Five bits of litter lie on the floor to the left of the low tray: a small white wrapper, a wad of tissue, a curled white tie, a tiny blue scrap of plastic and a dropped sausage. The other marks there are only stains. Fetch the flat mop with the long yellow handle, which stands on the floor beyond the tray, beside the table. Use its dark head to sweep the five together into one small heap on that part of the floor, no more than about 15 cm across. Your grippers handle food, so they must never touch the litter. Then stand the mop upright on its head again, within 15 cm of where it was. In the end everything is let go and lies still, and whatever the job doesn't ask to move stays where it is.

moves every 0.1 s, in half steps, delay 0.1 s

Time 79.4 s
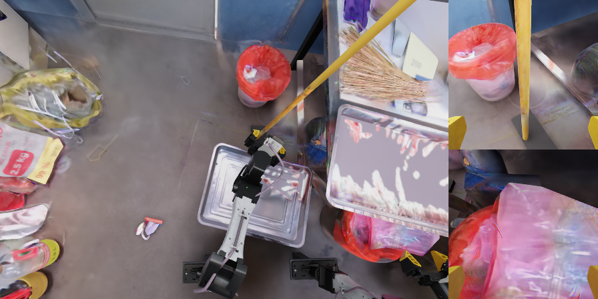C577 R674691202502554584600498498094 L549694306548538579583509445093

hold
hold
hold
hold
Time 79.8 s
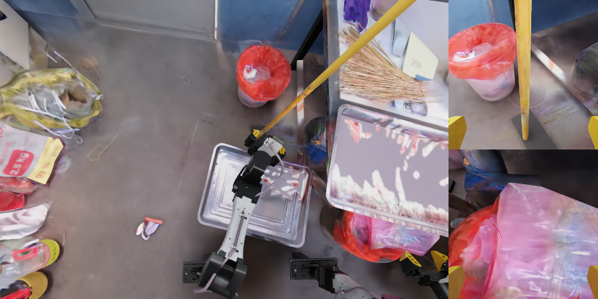C577 R674691202502554584600498498094 L549694306548538579583509445093

hold
hold
hold
hold
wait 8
done
